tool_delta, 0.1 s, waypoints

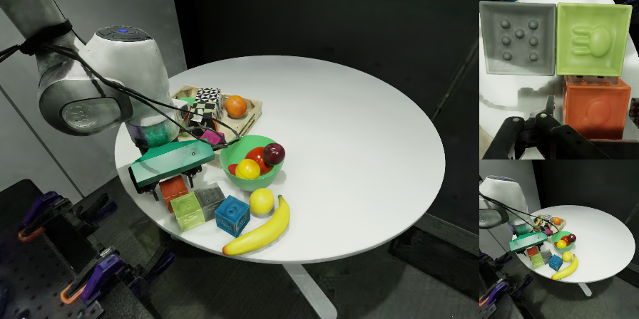R -168 453 371, -2 100 0, -89 -1 -45, 77. Camera 489, -3 69 72, 100 4 0

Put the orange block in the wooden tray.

R501501498501500500501
